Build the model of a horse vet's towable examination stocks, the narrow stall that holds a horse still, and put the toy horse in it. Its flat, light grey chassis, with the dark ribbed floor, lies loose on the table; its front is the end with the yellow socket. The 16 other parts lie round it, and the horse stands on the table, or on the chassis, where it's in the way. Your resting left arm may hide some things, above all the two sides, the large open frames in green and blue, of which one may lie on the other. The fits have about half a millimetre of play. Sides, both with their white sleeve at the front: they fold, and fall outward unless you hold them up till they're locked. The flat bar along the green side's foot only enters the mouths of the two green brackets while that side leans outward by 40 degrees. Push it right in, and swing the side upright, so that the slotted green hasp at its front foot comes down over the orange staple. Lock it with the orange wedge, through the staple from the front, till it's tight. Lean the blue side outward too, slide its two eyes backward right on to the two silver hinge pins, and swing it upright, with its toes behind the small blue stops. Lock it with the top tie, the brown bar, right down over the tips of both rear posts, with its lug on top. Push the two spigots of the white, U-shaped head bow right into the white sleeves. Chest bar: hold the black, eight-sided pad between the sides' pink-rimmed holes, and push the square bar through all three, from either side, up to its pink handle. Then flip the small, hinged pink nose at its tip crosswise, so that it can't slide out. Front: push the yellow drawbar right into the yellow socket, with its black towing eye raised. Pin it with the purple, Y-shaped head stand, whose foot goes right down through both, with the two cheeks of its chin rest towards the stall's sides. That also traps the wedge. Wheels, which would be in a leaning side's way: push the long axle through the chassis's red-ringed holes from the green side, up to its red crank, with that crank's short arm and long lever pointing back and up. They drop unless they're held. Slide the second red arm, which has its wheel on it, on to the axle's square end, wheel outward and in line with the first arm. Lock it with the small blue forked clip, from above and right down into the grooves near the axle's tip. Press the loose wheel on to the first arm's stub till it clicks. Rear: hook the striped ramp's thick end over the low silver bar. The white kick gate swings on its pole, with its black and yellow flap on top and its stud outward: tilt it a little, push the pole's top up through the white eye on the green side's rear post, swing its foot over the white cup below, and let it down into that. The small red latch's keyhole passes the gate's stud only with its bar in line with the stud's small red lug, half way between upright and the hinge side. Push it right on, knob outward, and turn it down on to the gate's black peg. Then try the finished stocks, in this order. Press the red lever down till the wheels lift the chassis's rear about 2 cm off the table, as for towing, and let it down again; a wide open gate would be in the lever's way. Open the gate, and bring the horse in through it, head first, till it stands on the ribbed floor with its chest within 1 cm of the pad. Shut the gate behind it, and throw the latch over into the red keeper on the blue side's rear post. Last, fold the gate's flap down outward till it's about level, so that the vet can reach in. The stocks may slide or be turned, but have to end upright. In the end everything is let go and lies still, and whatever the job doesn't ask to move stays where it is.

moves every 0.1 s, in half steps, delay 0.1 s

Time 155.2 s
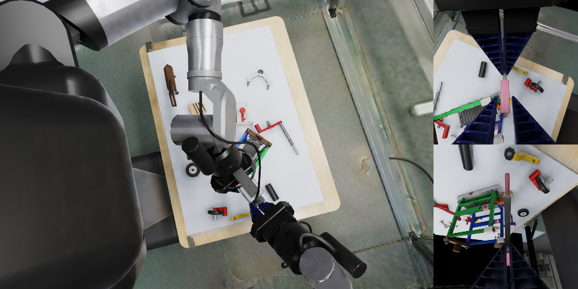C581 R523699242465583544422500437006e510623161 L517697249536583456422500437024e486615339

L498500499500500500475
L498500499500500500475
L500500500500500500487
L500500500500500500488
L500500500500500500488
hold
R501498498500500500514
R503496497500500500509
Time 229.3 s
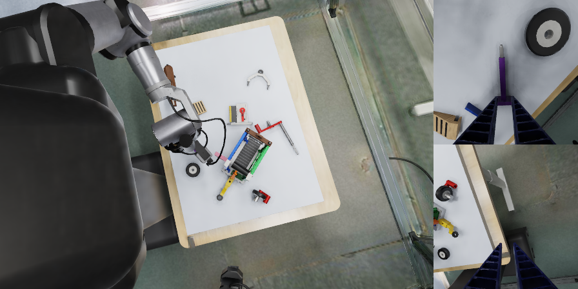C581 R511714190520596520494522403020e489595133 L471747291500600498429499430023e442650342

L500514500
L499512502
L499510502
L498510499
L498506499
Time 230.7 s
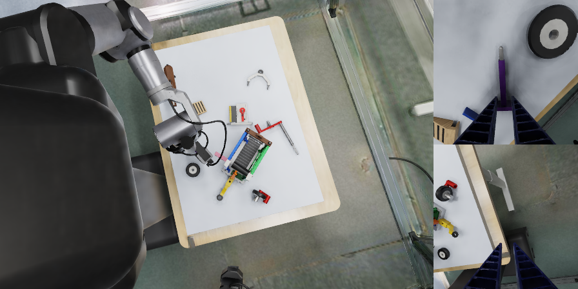C581 R511714190520596520494522403020e489595133 L472749291500600499429499430023e443651340

L504500500
L504498500
hold
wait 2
L502500501502498501476
L502500501502498501476
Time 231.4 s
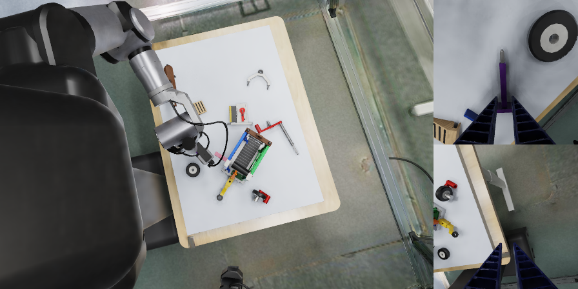C581 R511714190520596520494522403020e489595133 L472749291500600499429499430017e443651340

L503500499500500500489
L502500501500500500493
L500500500500500500493
L500500500500500500493
R507496509504502502531 L502478501
R511494520507504503531 L502456501
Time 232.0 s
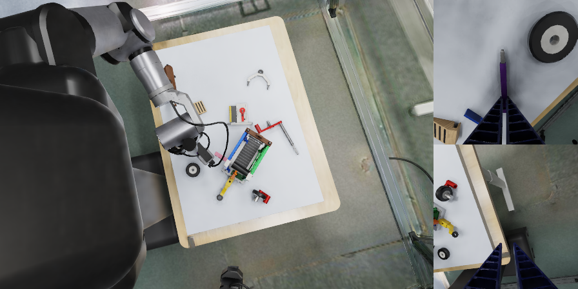C581 R511714190520596521494522403025e489595133 L472748291499600499429499429007e444651340

R526488537515508506519 L518422503493488501493
R532486550520512508500 L529400503485476505493
R539482557523514507500 L547388506479468504493
R534482559524514510500 L548386504476466505493
R530484558524514510500 L554386511476464505493
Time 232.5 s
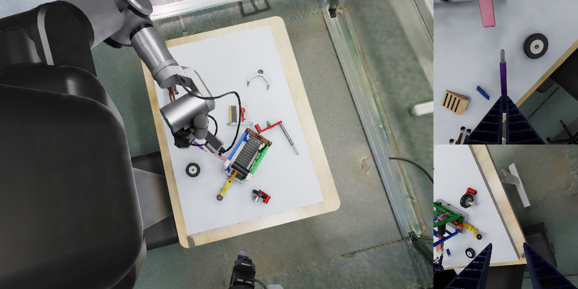C581 R517710201515593534482537409050e492595135 L477726291494599487444486418007e445644349

R528484554525514508500 L553386508475462507493
R521484554524512510500 L558400506471452508493
R518486552522512509500 L564416502466446510493e487462531
R512486555522514509500 L561456499464442514493e480482518
R508484555522514509500 L561488494464442514493
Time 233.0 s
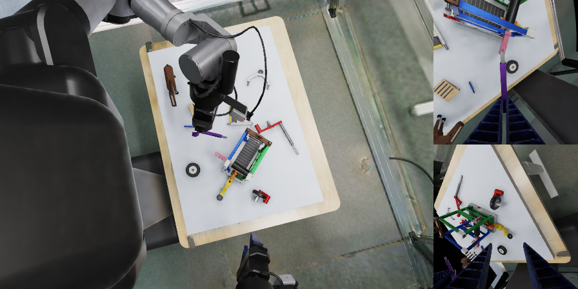C581 R523705215513584552467553422050e496597137 L491701291497590457483458411007e443634358

R503482562526514511500 L551502486463440517493
R500480569530516512500 L550502484461440516493
R495478576533518515500 L547502476462440515493
R491476581534520516500 L544502472463440517493
R483476579535520514500 L540500465461442516493
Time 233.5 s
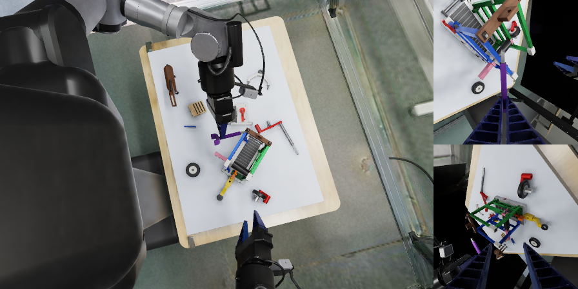C581 R523700233513569571451567444050e493607138 L504699285517571432534431436007e434639354

R475476578533520514500 L540502465462442515493
R468478573531520515500 L534502453461442516493
R464476574531516515500 L531502446461442516493
R468480558526512511500 L522500446464448514493
R475482546520510508500 L519500449469454513493
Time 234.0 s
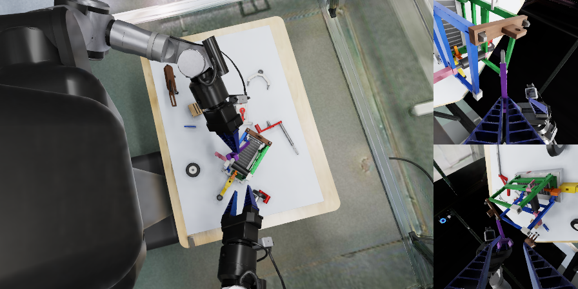C581 R516694252519549585435571473050e483624139 L515699274547550427565425491007e422650343

R480488533512508507500 L511500461479468509493
R486490524509506504500 L505498472485480505493
R490494513506502502500 L503500488493490501493
R495496507 L500502496
R498496504
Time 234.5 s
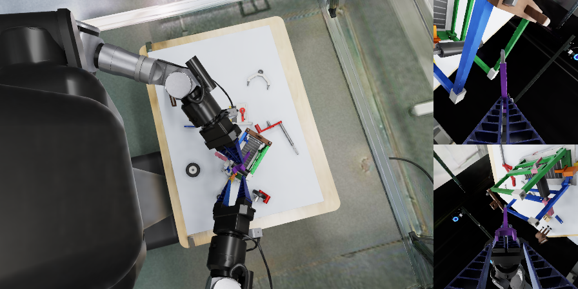C581 R513693257522543588431571483050e477631140 L518699267560542432569429517008e415654333

R498496504
R498496504
R498498504
R497498503
R497498503
R497498503
R497498503
R497498503
R497498503
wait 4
R504504510
R506508522
R510512523
